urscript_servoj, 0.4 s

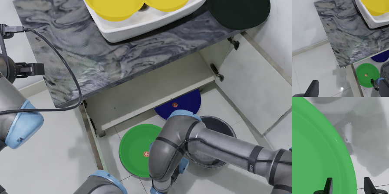R joints -35 -205 -68 -4 96 123, 330 -21 -671, -17 -7 -98, -91 -36 18, 50. L joints -47 -54 -110 -85 72 40, 376 358 431, 49 -1 -87, -1 -100 1, 87. Camera -49 79 1160, 41 -3 -91, -8 -100 0
servoj([-0.6163, -3.5833, -1.1890, -0.0661, 1.6793, 2.1419]) # right
rq_move(108) # right
servoj([-0.8136, -0.9367, -1.9253, -1.4840, 1.2489, 0.7005]) # left
rq_move(0) # left

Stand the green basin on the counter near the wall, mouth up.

servoj([-0.6207, -3.5929, -1.1672, -0.0793, 1.6793, 2.1368]) # right
rq_move(109) # right
